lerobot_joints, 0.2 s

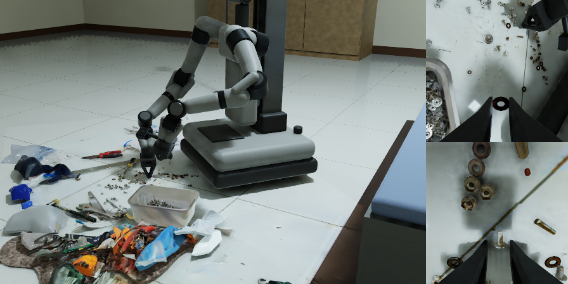R joints -17 14 -40 -65 -93 -45 -53, 442 -68 12, 0 2 -100, 17 99 1, 22. L joints -18 59 -27 -105 37 53 -50, 453 203 203, 1 -61 -79, -64 -61 46, 16. Torso joints 31. Base. Camera 875 1850 879, -34 -88 -34, -93 36 0
{"right_j1.pos": -17.2, "right_j2.pos": 14.2, "right_j3.pos": -39.6, "right_j4.pos": -65.2, "right_j5.pos": -92.7, "right_j6.pos": -44.8, "right_j7.pos": -52.7, "right_grip.pos": 25, "left_j1.pos": -18.0, "left_j2.pos": 58.5, "left_j3.pos": -27.3, "left_j4.pos": -105.3, "left_j5.pos": 36.6, "left_j6.pos": 52.6, "left_j7.pos": -49.7, "left_grip.pos": 18, "t1.pos": 31.3, "forward.pos": 0.0, "left.pos": 0.0, "turn_left.pos": 0.0}

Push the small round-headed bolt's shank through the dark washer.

{"right_j1.pos": -16.9, "right_j2.pos": 14.2, "right_j3.pos": -39.6, "right_j4.pos": -65.0, "right_j5.pos": -93.0, "right_j6.pos": -44.1, "right_j7.pos": -52.7, "right_grip.pos": 25, "left_j1.pos": -18.0, "left_j2.pos": 58.5, "left_j3.pos": -27.3, "left_j4.pos": -105.3, "left_j5.pos": 36.6, "left_j6.pos": 52.6, "left_j7.pos": -49.7, "left_grip.pos": 11, "t1.pos": 31.3, "forward.pos": 0.0, "left.pos": 0.0, "turn_left.pos": -0.1}
